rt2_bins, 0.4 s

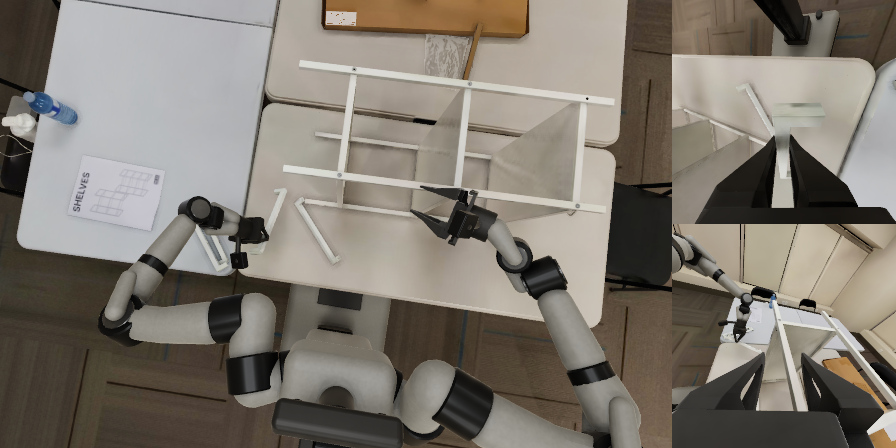R 359 -102 566, 27 92 -27, 93 -18 33, 46. L 253 259 164, -14 -44 -88, -13 89 -43, 14. Camera 227 38 1309, 8 2 -100, 15 -99 0

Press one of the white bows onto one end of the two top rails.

0 96 108 100 155 124 140 124 128 105 150 106 160 124 255
